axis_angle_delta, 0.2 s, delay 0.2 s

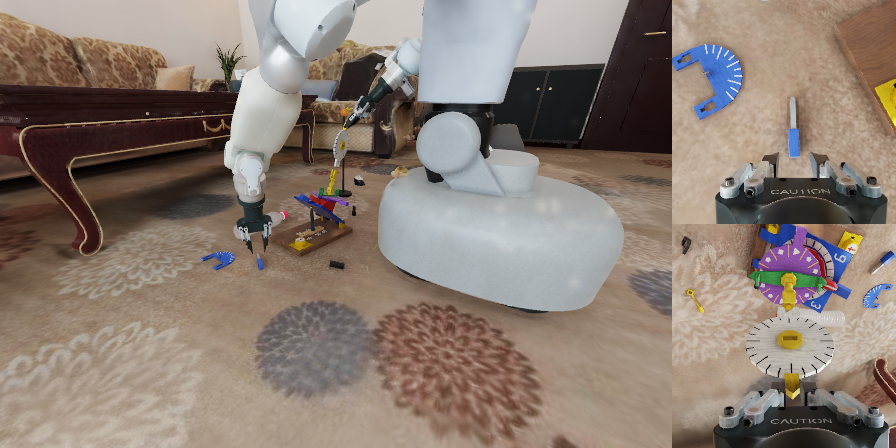R 386 -82 390, 65 26 -71, -10 96 26, 16. L 445 343 70, 20 -17 -97, -60 -80 2, 33. Camera -126 840 474, 47 -78 -41, -86 -52 0

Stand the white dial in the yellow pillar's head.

right position: 0.2 0.1 -0.4; rotation: 0.35 0.11 -0.93 2.5; gripper: 0.0
left position: 0.0 0.0 0.0; rotation: -0.55 0.41 -0.73 0.1; gripper: 3.4
